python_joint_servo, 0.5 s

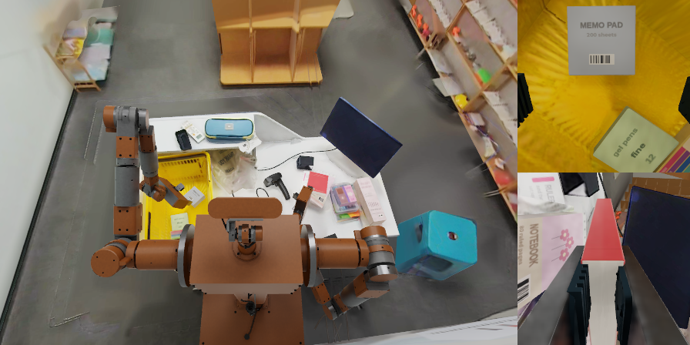R joints 82 -94 -118 -114 -62 65 -40, 374 -270 165, 83 -43 -35, 35 -9 93, 11. L joints -31 92 102 -140 -139 -41 10, 357 319 138, 25 -23 -94, -69 -72 -1, 88. Camera -176 -23 1370, 47 -1 -88, -1 -100 1
right.servo_j([1.435, -1.648, -2.061, -1.995, -1.090, 1.127, -0.690])
right.gripper.move(0.011)
left.servo_j([-0.539, 1.600, 1.786, -2.438, -2.418, -0.715, 0.173])
left.gripper.move(0.088)

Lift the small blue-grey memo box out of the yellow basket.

right.servo_j([1.419, -1.631, -2.061, -1.896, -1.211, 1.113, -0.432])
right.gripper.move(0.000)
left.servo_j([-0.454, 1.618, 1.759, -2.351, -2.449, -0.711, 0.144])
